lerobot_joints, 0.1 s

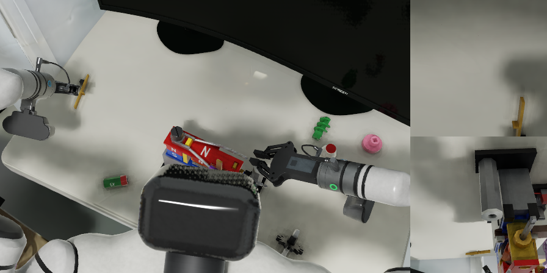R joints -2 100 -92 -104 -89 -71 292, 292 -82 185, 30 81 -50, -94 35 0, 12. L joints -27 -73 122 69 113 41 -9, 466 376 73, 50 -4 -86, 10 99 1, 13. Camera -44 -20 981, 42 5 -91, 13 -99 0
{"right_j1.pos": -2.4, "right_j2.pos": 99.8, "right_j3.pos": -92.4, "right_j4.pos": -104.1, "right_j5.pos": -89.3, "right_j6.pos": -70.8, "right_j7.pos": 292.4, "right_grip.pos": 19, "left_j1.pos": -26.5, "left_j2.pos": -72.9, "left_j3.pos": 122.4, "left_j4.pos": 69.5, "left_j5.pos": 113.2, "left_j6.pos": 41.3, "left_j7.pos": -8.7, "left_grip.pos": 20}

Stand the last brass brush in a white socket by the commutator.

{"right_j1.pos": -2.4, "right_j2.pos": 99.8, "right_j3.pos": -92.4, "right_j4.pos": -104.1, "right_j5.pos": -89.3, "right_j6.pos": -70.8, "right_j7.pos": 292.4, "right_grip.pos": 19, "left_j1.pos": -24.2, "left_j2.pos": -74.4, "left_j3.pos": 123.3, "left_j4.pos": 69.7, "left_j5.pos": 114.8, "left_j6.pos": 39.4, "left_j7.pos": -8.8, "left_grip.pos": 20}
